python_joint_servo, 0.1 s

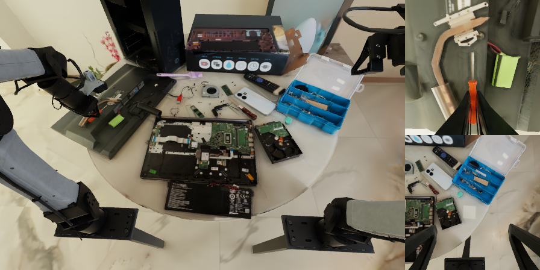R joints -13 76 98 -83 -6 -11, 273 -356 307, 48 0 -88, -1 -100 0, 98. L joints 20 99 69 -48 8 44, 337 410 72, 24 -7 -97, -40 -92 -4, 9. Camera -77 -2 556, 57 5 -82, 5 -100 -3
right.servo_j([-0.230, 1.330, 1.703, -1.454, -0.103, -0.195])
right.gripper.move(0.098)
left.servo_j([0.358, 1.729, 1.196, -0.838, 0.148, 0.762])
left.gripper.move(0.009)

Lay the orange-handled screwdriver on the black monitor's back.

left.servo_j([0.363, 1.751, 1.183, -0.825, 0.180, 0.770])
left.gripper.move(0.000)
